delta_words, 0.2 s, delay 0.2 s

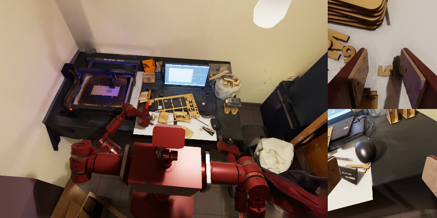R 460 1191 487, 8 39 92, 94 29 -20, 74. L -72 1250 649, 58 81 1, 1 0 -100, 28. Camera 1268, 1 85 53, 100 -2 0

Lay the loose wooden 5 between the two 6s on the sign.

L down 1 near 1 close 3
